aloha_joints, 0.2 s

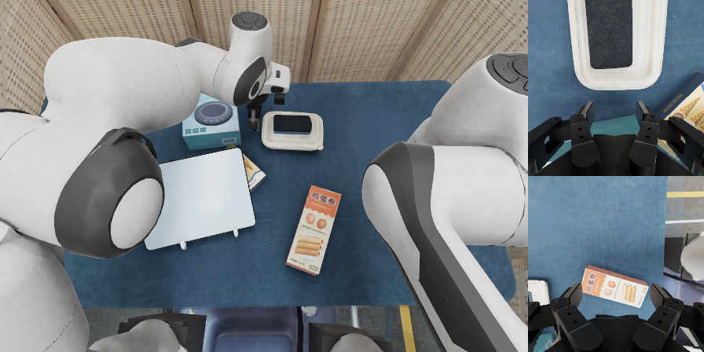R joints 1 -40 1 -154 -1 112 46, 324 -248 294, -3 -3 -100, -100 -1 3, 85. L joints -10 33 -10 -102 6 134 23, 621 34 91, -1 -1 -100, -100 1 1, 52. Camera 137 -19 826, 38 2 -92, 6 -100 0
[-0.180, 0.575, -0.166, -1.782, 0.105, 2.341, 0.400, 0.61, 0.015, -0.701, 0.013, -2.683, -0.019, 1.949, 0.801, 1.00]

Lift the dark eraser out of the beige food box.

[-0.192, 0.584, -0.156, -1.782, 0.123, 2.351, 0.379, 0.61, 0.015, -0.701, 0.013, -2.683, -0.019, 1.949, 0.801, 1.00]
